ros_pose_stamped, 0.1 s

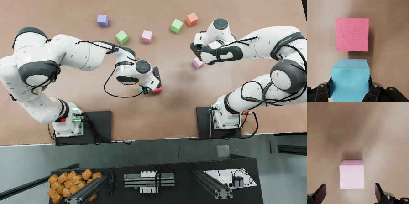R 315 -370 115, 0 0 -100, 84 54 0, 89. L 137 12 79, 1 2 -100, -99 -12 -1, 59. Camera -200 -25 1242, 20 -1 -98, -5 -100 0
right_pose: {position: {x: 0.3155, y: -0.3701, z: 0.1149}, orientation: {x: 0.478, y: 0.878, z: 0.000, w: 0.000}}
right_gripper: {position: 0.0892}
left_pose: {position: {x: 0.1374, y: 0.0121, z: 0.0785}, orientation: {x: -0.750, y: 0.662, z: 0.003, w: 0.008}}
left_gripper: {position: 0.0586}

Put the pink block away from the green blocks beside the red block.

right_pose: {position: {x: 0.3157, y: -0.3722, z: 0.0817}, orientation: {x: 0.477, y: 0.879, z: 0.001, w: 0.001}}
left_pose: {position: {x: 0.1393, y: -0.0025, z: 0.0572}, orientation: {x: -0.749, y: 0.663, z: -0.001, w: 0.002}}
left_gripper: {position: 0.0191}
